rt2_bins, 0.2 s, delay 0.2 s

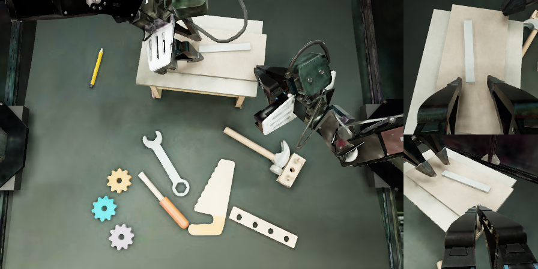R 117 -121 170, 76 53 -37, 58 -82 0, 0. L 165 -8 168, 2 -66 -75, -100 -5 2, 33. Camera -113 -10 711, 20 -1 -98, -1 -100 1

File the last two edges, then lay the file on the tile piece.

0 128 128 125 129 128 128 255 128 128 128 128 128 128 110
